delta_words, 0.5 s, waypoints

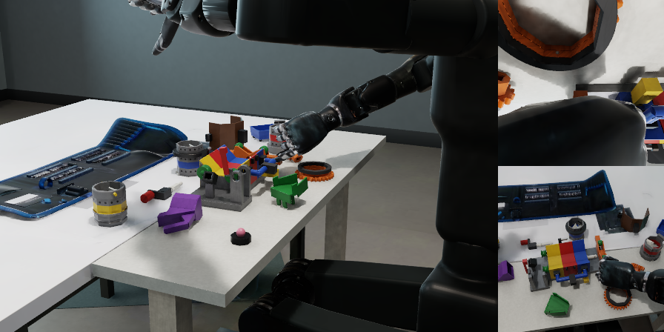R 56 433 1404, -60 76 25, -39 0 -92, 15, tips -33 90 167, -35 131 177, -33 94 115, -52 95 113, -70 99 108. L -167 122 1156, -37 75 55, -12 -63 77, 86, tips 2 72 167, 4 172 177, 14 99 111, 32 102 111, 50 107 111. Camera 466, 0 30 95, 100 0 0

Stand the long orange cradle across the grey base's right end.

R left 1 down 1 near 8 tipaway 0 close 15i500500500 L right 0 tipaway 0 open 1t500500500
